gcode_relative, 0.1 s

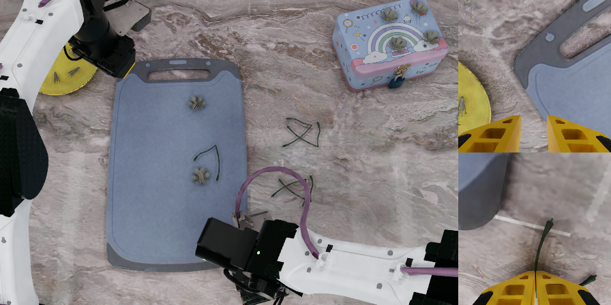R 108 -51 12, 0 0 -100, 27 -96 0, 1. L 471 210 81, 11 -4 -99, -53 -85 -3, 19. Camera -1 -10 871, 36 2 -93, 1 -100 -2

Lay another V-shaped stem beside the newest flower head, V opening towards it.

T1 G91 G1 X0.2 Y0.2 Z6.3 A0.0 B-0.1 C0.3 S0.0
T2 G91 G1 X4.1 Y13.9 Z-0.5 A0.0 B0.0 C-0.8 S18.6
